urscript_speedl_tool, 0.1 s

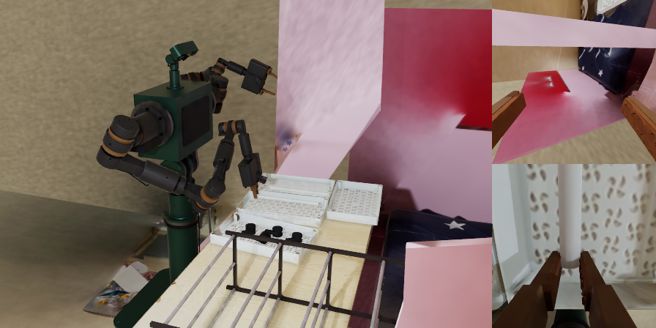R 39 776 1781, 20 98 -5, -29 1 -96, 13. L 135 441 2264, 89 35 -31, -32 94 14, 72. Camera 814, 0 34 94, 100 0 0

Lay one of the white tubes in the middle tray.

speedl(in_tool([-0.007, 0.002, 0.051, 0.00, 0.00, 0.00]), a=5) # right
rq_move(255) # right
speedl(in_tool([0.000, 0.000, 0.000, 0.00, 0.00, 0.00]), a=5) # left
rq_move(3) # left
